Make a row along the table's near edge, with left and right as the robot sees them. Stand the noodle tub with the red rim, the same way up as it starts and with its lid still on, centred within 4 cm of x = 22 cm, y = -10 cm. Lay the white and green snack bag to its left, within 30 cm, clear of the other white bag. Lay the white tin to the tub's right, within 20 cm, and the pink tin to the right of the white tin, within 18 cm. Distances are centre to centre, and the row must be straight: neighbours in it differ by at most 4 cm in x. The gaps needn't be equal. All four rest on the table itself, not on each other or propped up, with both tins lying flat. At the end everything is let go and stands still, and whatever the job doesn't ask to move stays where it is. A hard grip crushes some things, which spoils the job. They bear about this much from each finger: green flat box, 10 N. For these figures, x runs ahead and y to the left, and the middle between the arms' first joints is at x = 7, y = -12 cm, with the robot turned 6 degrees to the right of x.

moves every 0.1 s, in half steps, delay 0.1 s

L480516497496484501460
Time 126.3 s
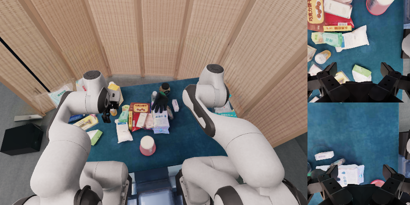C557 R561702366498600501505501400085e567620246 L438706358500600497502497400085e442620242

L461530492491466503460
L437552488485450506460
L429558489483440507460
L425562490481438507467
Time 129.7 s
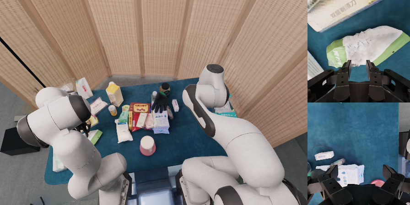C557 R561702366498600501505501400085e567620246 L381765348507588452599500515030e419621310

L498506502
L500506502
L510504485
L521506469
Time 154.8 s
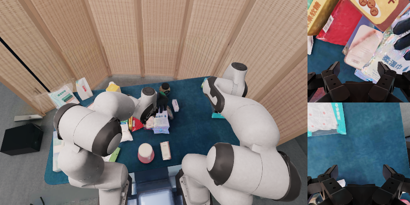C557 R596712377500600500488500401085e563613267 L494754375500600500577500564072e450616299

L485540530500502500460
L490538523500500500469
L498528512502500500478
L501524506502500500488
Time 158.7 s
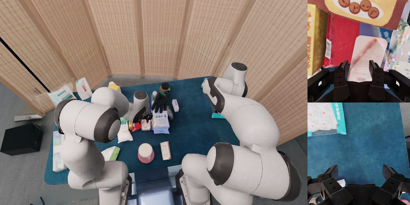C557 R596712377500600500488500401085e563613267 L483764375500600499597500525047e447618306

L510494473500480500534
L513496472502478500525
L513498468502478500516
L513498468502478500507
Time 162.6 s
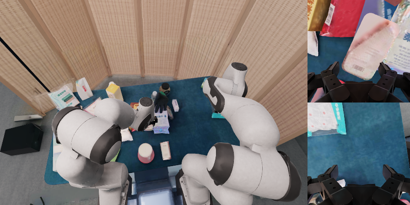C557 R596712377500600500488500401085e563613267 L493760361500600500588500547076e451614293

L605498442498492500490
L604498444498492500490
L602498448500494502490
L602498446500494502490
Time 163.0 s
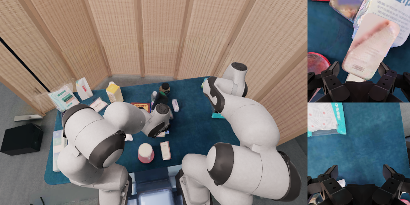C557 R596712377500600500488500401085e563613267 L515759349501600500586500551076e455615294

L602500444500494502490
L602500446500494500490
L602504446500494500490
L604506446500494502490
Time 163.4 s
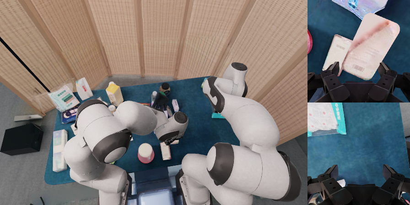C557 R596712377500600500488500401085e563613267 L537759337501600500584500554076e461618300

L587526453500494502490
L572544465
L535570483
L512580498e562538518
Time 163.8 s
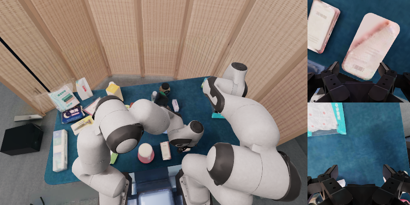C557 R596712377500600500488500401085e563613267 L554766327500600499582501557076e470624308

L499562506e549524496
L502538500
L502518498
L499522506
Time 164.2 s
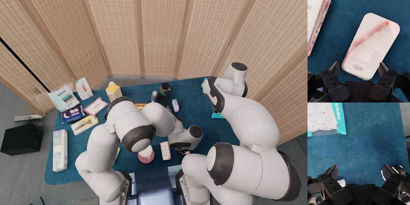C557 R596712377500600500488500401085e563613267 L555777327500600499582501557076e479630310

L499516504e518506489
L502506498e515500482
hold
hold
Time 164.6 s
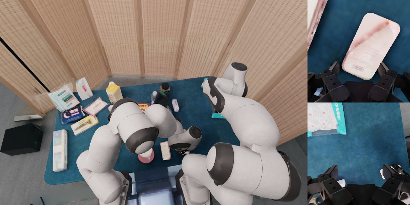C557 R596712377500600500488500401085e563613267 L555779327500600499582500557076e481631309

L495498505
hold
hold
hold
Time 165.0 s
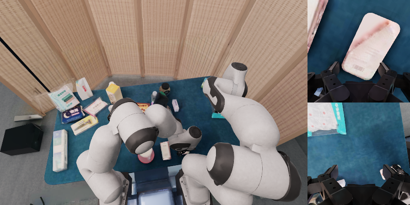C557 R596712377500600500488500401085e563613267 L555779327500600499582500557076e481631309

hold
hold
L500500500500498500514
L500498500500498500510
L500474500500500500510
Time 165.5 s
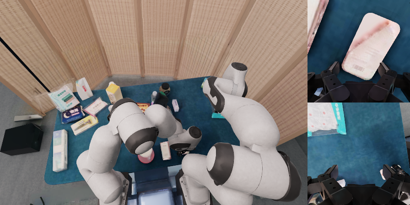C557 R596712377500600500488500401085e563613267 L554779327500600499582500557078e481630308

L500450500e483470457
L496432499e470460447
L494432497
L462442520500502502500
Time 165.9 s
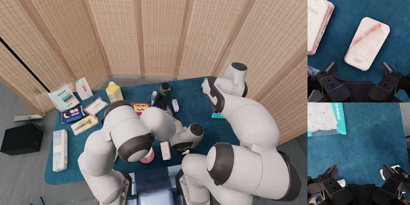C557 R596712377500600500488500401085e563613267 L555769327500600500582500557085e476625301

L432446544500506502500
L399450559500510500500
L391452557498512500500
L387458561498512500500
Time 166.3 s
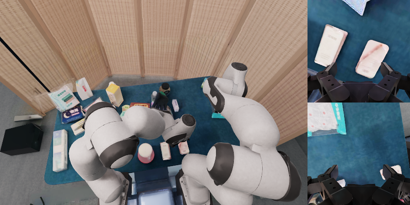C557 R596712377500600500488500401085e563613267 L540757337500600500585500553085e464618295

L390458565498512500500
L391458563500512500500
L391458561498512500500
L391458563500512500500
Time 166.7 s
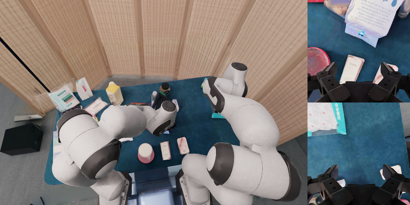C557 R596712377500600500488500401085e563613267 L516748351500600500589500545085e451613286

L390458565498512500500
L397462560500512502500
L404464555500512502500
L435474540500508502500
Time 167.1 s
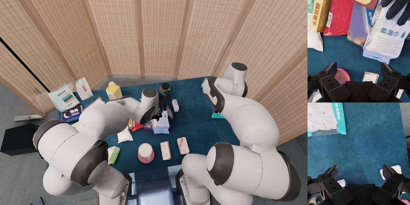C557 R596712377500600500488500401085e563613267 L494740364500600500593500537085e443612280

L455484527
L484494510
L495500503
hold
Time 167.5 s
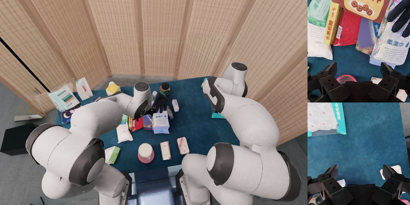C557 R596712377500600500488500401085e563613267 L486737369500600500594500535085e440612279

hold
hold
hold
hold
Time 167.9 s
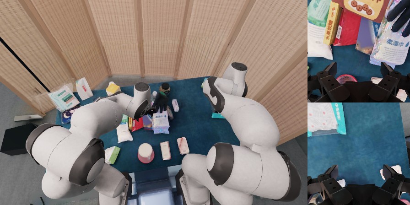C557 R596712377500600500488500401085e563613267 L486737369500600500594500535085e441612279

hold
hold
hold
hold
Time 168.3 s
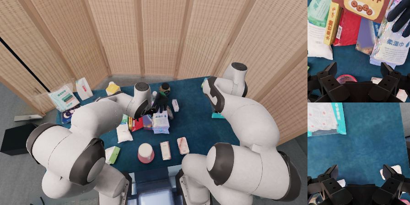C557 R596712377500600500488500401085e563613267 L486737369500600500594500535085e441612279

hold
hold
hold
hold
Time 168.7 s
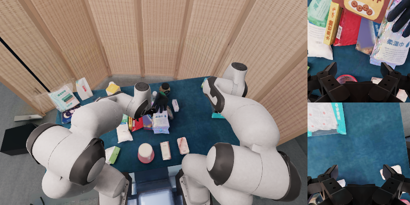C557 R596712377500600500488500401085e563613267 L486737369500600500594500535085e441612279

done
